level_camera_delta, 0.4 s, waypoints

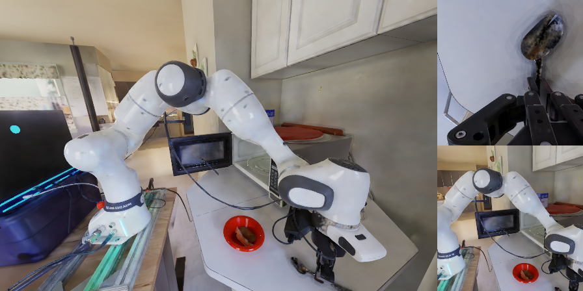R 274 480 278, -2 100 -1, 53 3 84, 10. Camera 493, -1 28 96, 100 4 0

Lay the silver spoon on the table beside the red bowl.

R503434502502501498490
